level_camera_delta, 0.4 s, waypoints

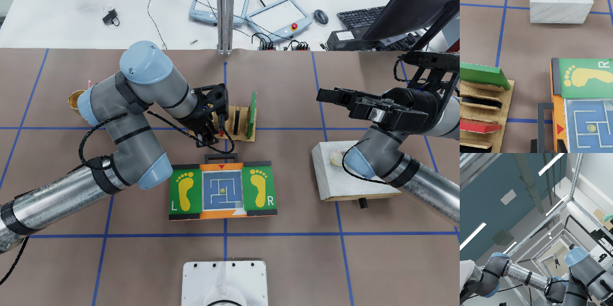R 169 306 202, -97 -23 -3, -18 65 74, 87. L -34 604 276, 35 94 -2, 4 -4 -100, 26. Camera 820, 2 94 35, 100 -2 0

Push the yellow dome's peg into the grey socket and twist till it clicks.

done
